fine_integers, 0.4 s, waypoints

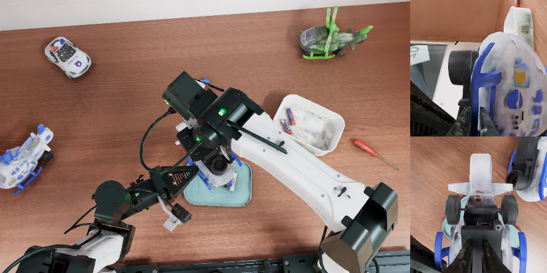R 285 32 203, 18 17 -97, 56 -83 -4, 7. L 224 50 169, 38 -92 -4, -4 3 -100, 5. Camera 54 33 900, 32 -2 -95, -6 -100 0
28533,3181,20262,-28826,-8714,-3401,652,22381,4958,16865,-4409,20525,-19842,521

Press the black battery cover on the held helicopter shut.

28800,3215,19325,-28922,-8879,-3038,612,22369,4952,16865,-4406,20546,-19856,0
